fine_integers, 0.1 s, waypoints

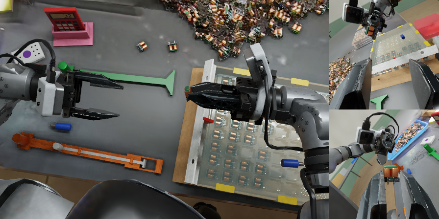R 257 45 194, -35 93 3, 63 26 -73, 18. L 188 156 181, 32 -95 -5, -87 -27 -41, 41. Camera 100 17 724, 20 11 -97, 47 -88 0
25690,4545,19362,-13147,-8221,-3104,1768,18783,15630,18061,13107,-14425,16936,4105

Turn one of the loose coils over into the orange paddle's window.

25488,5069,18366,-13610,-9494,-3156,503,17374,17703,17029,13769,-14845,16338,4206
